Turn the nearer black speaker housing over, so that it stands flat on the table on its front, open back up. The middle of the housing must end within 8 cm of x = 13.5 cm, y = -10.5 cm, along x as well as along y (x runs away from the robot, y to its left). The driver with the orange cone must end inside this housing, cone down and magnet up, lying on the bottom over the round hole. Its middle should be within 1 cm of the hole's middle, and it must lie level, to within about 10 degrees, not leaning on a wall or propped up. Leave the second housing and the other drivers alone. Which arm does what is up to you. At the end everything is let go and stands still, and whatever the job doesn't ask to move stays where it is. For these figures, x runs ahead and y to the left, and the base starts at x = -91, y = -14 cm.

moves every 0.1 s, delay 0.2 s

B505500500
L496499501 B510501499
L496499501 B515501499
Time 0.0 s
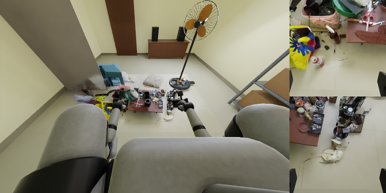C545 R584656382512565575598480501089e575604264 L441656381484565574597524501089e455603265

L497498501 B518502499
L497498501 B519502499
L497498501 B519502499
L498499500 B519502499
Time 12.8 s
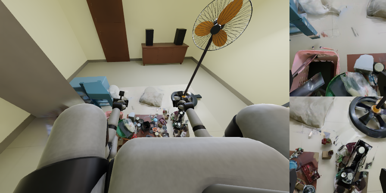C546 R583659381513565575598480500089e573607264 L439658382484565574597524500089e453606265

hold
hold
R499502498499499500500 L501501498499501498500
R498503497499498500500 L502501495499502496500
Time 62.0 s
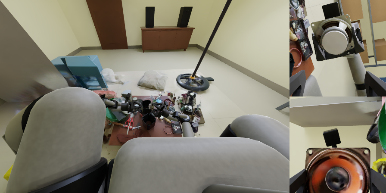C545 R509630351412480543478598500063e554614256 L493627345598518512520405475062e417567275

L518505505
L515507504
L515506504
L514504504
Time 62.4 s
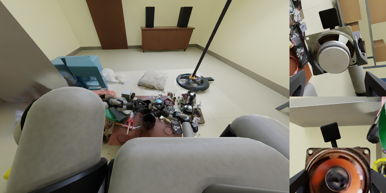C545 R509630351412480543478598500063e554614256 L501628348598517512519405474062e421571278

L511504503
L508503502
L507503502
L508504501
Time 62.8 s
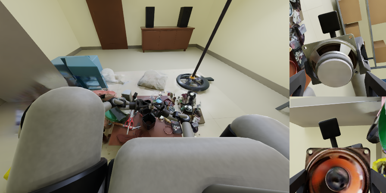C545 R509630351412480543478598500063e554614256 L505628349598516512519405474062e423574279

L509504501
L508504500
L505504500
L503503499
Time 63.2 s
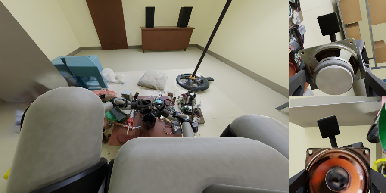C545 R509630351412480543478598500063e554614256 L507629350598516512519405474062e424574280

L502503499
L502503499
L502503499
L502503499
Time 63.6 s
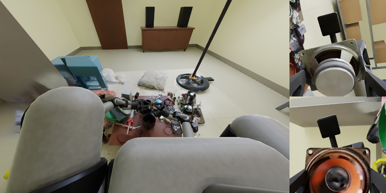C545 R509630351412480543478598500063e554614256 L507629350598517512520405474062e425575280

L502502500
hold
hold
hold
hold
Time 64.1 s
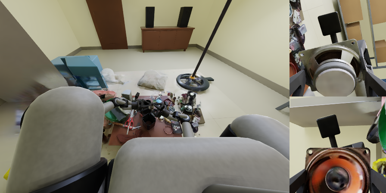C545 R509630351412480543478598500063e554614256 L508629350598517512520406474062e425575280

L500501500500501500460
L500501500500501500460
L500500500500500499460
L500501500500500499460
L500501499499500499460
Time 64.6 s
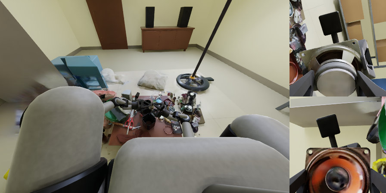C545 R509630351412481543478598500063e554614256 L508629350598518511521406473043e425575280

L500500500500500499460
hold
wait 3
R500501500499500500523
R500501500499500500523
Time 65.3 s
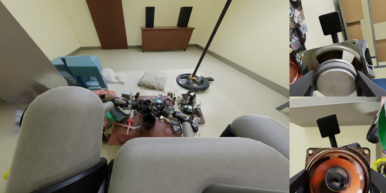C545 R509630351412481543479598500063e554614256 L508630350598518511520406474043e425575280

R499501500500500501521
hold
L500502500
R500502500 L500502500
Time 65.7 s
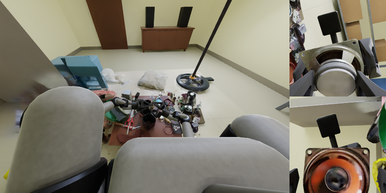C545 R509630351412480543478597500084e554614256 L508629350598517511520406473043e425575280

L500502500
R505503497 L499502500
R511505494 L499502500
R524504489 L500502500
R534505485e533500487 L500503500500500502490
R527504488e533499488 L500503500
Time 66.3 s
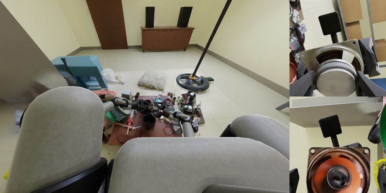C545 R513630349412480543478597500084e557614255 L508629350598517511520406473043e425575280

R526504489 L500504499500502503490
R529498489 L500505498501503505490
R537496488 L501503499502503506490
R524499490e532493491 L501501501502502505490
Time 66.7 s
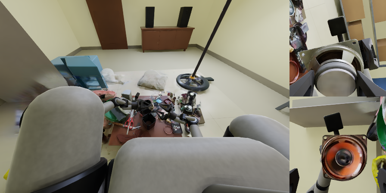C545 R524630346412480544478597500084e567613251 L508631349597521510523406473043e425574281

R522496490e535491491 L501504499502503507490
R529495490 L502506497503505511490
R536494492 L502505497503506511490
R528494492e530488495 L502505499504507513490
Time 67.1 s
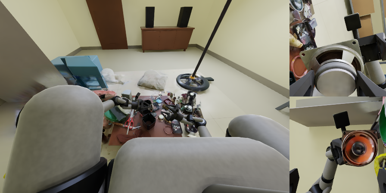C545 R536628343412480544478597500084e577610249 L507634348595531507532410470043e425573282

R523494492e532486495 L502508498505508517490
R517498495 L504508497506509518490
R509500498 L504507498506509518490
R503500499 L503508498506509518490
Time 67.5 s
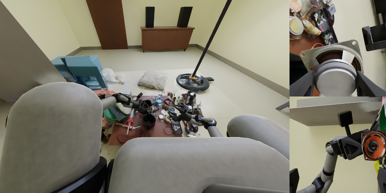C545 R545625340412481543478598499084e586607247 L507638347586551500547420462043e426570285

R502501499e516492499 L503508497505509518490
R501501499e518490499 L503507498506509518490
R502502498 L503507498506509518490
R503500500 L503507498506509518490
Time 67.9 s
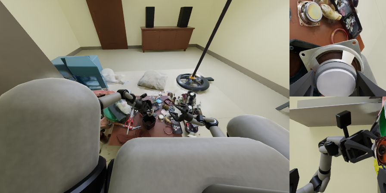C545 R545626340412480543478597499084e589605247 L506642345570572494561437451043e430567289

L503508499506509518490
L502508499506509518490
Re511494500 L502508499505508518490e518506511
Re511493500 L500510499505508518490e519508510
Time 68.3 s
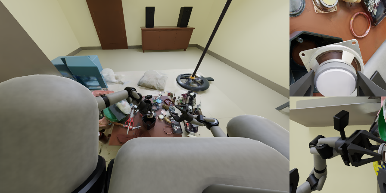C545 R546625340412481544478598499084e591603247 L507646343549587492567457439043e435567294

L501511498505508518490
L502507498503505511490
L502504500503505509490
L498505502504505512490
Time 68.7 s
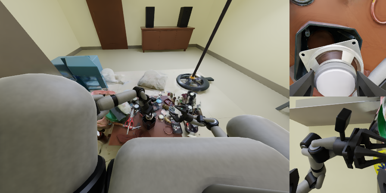C545 R546626339412481543478598499084e593602246 L507650340528596492568475431043e441569297

L499505502505506513490
L504506499504506511490
L501506500504506512490e518496509
Re506497501 L500504501503504508490e513491509
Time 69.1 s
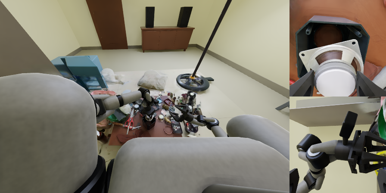C545 R546625340412481543478598499084e594602247 L506652341512599496566489426043e446569300

Re506497501 L502500502502502505490
L500499506503502505490
L501500503502502503490
L501499503e503495503
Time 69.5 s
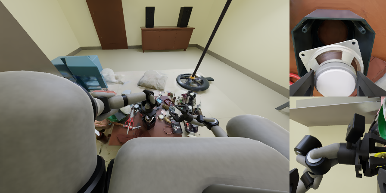C545 R546625340412481543478598499084e595601247 L506654340502600498563497423043e450568302

L498499503e502495503
L499499503
L500499502
hold
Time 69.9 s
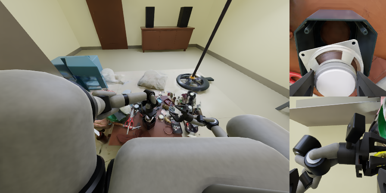C545 R546625340412480543478598499084e595601247 L506654340501600498562498422043e451567302

hold
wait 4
L501504501
L501507500
L501508499500500501490
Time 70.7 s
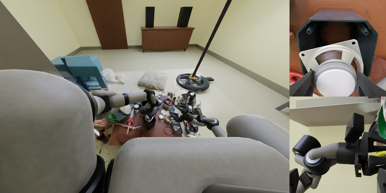C545 R546625340412481543478598499084e595601247 L506654341501600499563498422043e452566303

L501510498e506497503
L501511497e506496503
L501507499
L503505501
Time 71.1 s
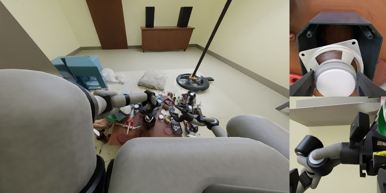C545 R546625340412481543478598499084e595601247 L505657340499600499562500422043e453566303

L503508500
L501508499
L501509498
L502510497
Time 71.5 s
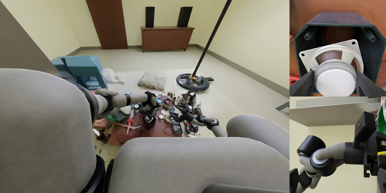C545 R546625340412481543478598499084e595601247 L505658341499600500563501422043e454566303

L502510497
L502510497e505500502
L502511497e506500502
L502508497
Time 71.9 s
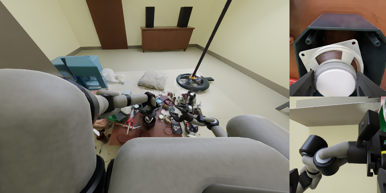C545 R546625340412480543478598499084e595601247 L506661341500600500563500422043e455567304

L502507499
L503508499
L501509499
L502509498
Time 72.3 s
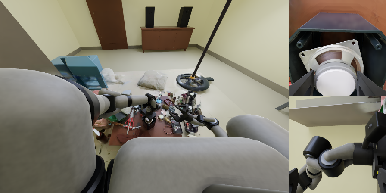C545 R546625340412480543478598499084e595601247 L505664341499600500563501422043e457567304

L502511497
L502510497
L502510496
L502510497
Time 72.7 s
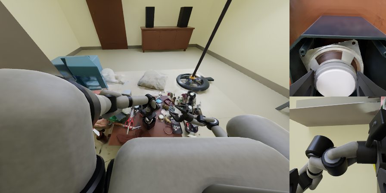C545 R546625340412480543478598499084e595601247 L505666342499600500563501422043e458567304

L502510496
L502510496
L502510496
L502510496
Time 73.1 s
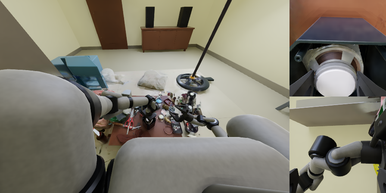C545 R546625340412480543478598499084e595601247 L506668342500600500563501422043e459569304

L501510496
L502511496
L502510497
L502510496
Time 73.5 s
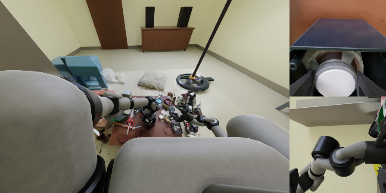C545 R546625340412480543478598499084e595601247 L505671342500600500563501423043e460570303

L502510496
L501510496
L502511496
L502511497
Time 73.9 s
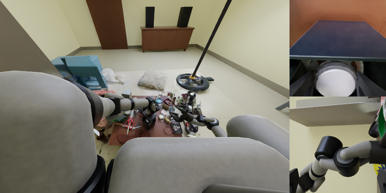C545 R546625340412480543478598499084e595601247 L505673342500600500563500422043e461571303

L502510496
L502509496
L502508496
L502507496
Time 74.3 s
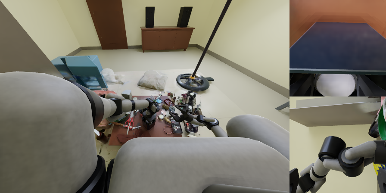C545 R546625340412480543478598499084e595601247 L505676342500600500563501423043e462572303

L502505496
L502504496
L502504496
L502504496
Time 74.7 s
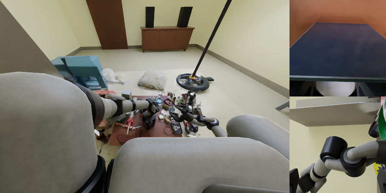C545 R546625340412480543478598499084e595601247 L505676342500600500563501423043e463572303

L502504496
L501503497
L500503497
L500503498
L500503498
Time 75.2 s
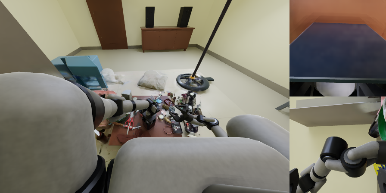C545 R546625340412480543478598499084e595601247 L506677342500600500563500422043e463572303

L500500500
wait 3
L500500501500500500514
L500500501500500500510
L500500501500500500510
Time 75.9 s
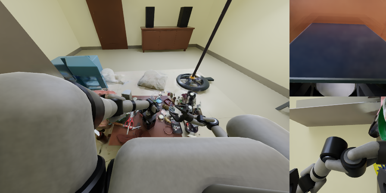C545 R546625340412480543478598499084e595601247 L506677342500600500563499422043e463572303

L500500501501500500505
hold
hold
L499501501
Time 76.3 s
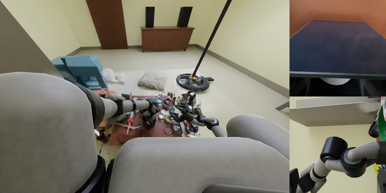C545 R546625340412480543478598499084e595601247 L506677341501600499563499422052e463572303

L499497501
L499492501
L499483500
L498474502
L497466503
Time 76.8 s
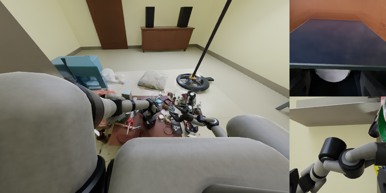C545 R546625340412480543478598499084e595601247 L507674340501600499563499422052e461571303

L496462503
L492461503503500498500
L489461502505499495500
L479462499507499492500
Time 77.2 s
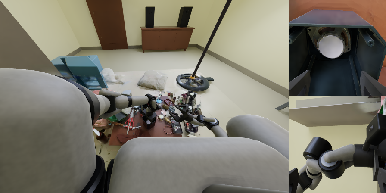C545 R546625340412480543478598499084e595601247 L507659339502600500561499421052e452564303

L473463499510499490500
L468464498511498488500
L467467493511498487500
L472474494509499490500
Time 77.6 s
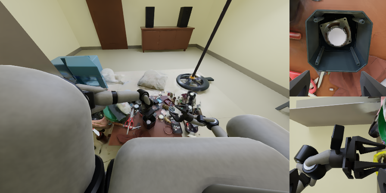C545 R546625340412480543478598499084e595601247 L500643339517598513562499422052e436554296

L477480497507500492500
L489489499504500495500
L494495498
hold
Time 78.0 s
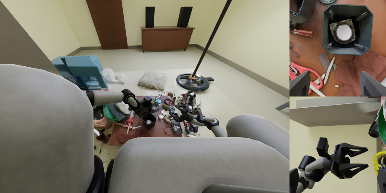C545 R546625340412480543478598499084e595601247 L491635337528593523563500423052e424545287

L502499500
hold
hold
B496501500
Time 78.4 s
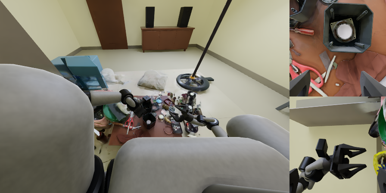C545 R546625340412480543478598499084e595601246 L491634337528593523563500422052e422544286

B491501500
B486501500
B482500500
B481500500
B480500500
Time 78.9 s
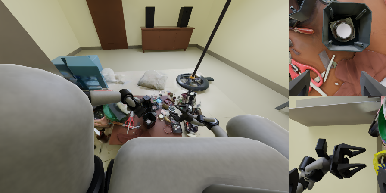C545 R546625339412480543478598499084e595601246 L491634336528593523563500422052e422544285

B485501500
B490501500
hold
hold
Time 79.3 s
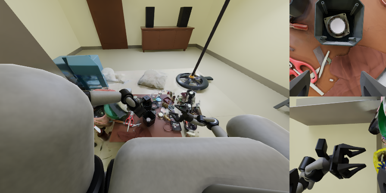C545 R548623335412480544478598499084e596598242 L493632332529593523562500422052e423541283

hold
hold
hold
hold
